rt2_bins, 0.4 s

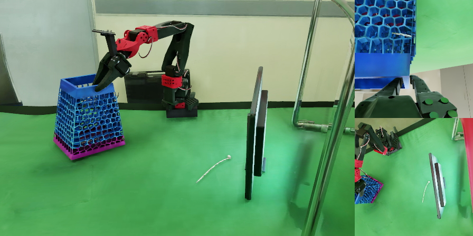R 193 -174 170, 55 -56 -61, 70 71 -2, 8. Camera 855 41 383, -91 -6 -41, -4 100 -7

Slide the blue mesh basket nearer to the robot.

0 126 125 128 131 131 124 198
